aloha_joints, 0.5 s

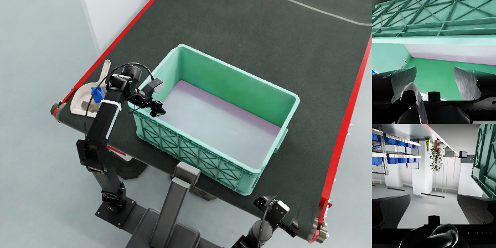R joints -19 6 5 0 0 0, 235 -330 222, 94 -32 -6, 32 95 -2, 85. L joints 13 90 94 -75 33 25, 339 229 295, 38 -49 -78, 39 85 -34, 58. Camera -254 -177 1329, 48 23 -85, 45 -89 0
[0.220, 1.566, 1.636, -1.312, 0.582, 0.441, 0.68, -0.330, 0.110, 0.083, -0.001, -0.001, -0.008, 1.00]

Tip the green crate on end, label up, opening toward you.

[-0.089, 1.588, 1.629, -1.264, 0.697, 0.756, 0.69, -0.330, 0.110, 0.083, -0.001, -0.001, -0.007, 1.00]
